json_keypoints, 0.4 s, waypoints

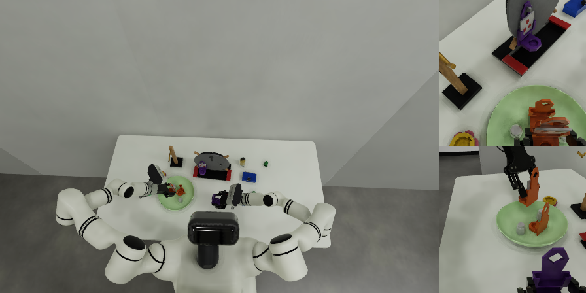R 298 -19 96, 20 74 -64, 97 -26 1, 45. L 354 211 113, 30 -40 -86, -83 -55 -3, 46. Camera -86 -41 1330, 49 0 -87, -2 -100 -1
{"right": {"points": [274.0, -107.4, 173.3, 266.6, -10.3, 95.9, 329.9, -27.2, 96.3]}, "left": {"points": [317.6, 259.2, 216.9, 326.3, 192.6, 112.2, 380.9, 229.0, 114.2]}}

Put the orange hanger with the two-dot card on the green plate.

{"right": {"points": [274.0, -107.4, 173.2, 288.5, -16.2, 96.0, 307.8, -21.4, 96.1]}, "left": {"points": [319.1, 268.8, 170.0, 341.5, 212.9, 65.7, 359.4, 223.4, 65.9]}}
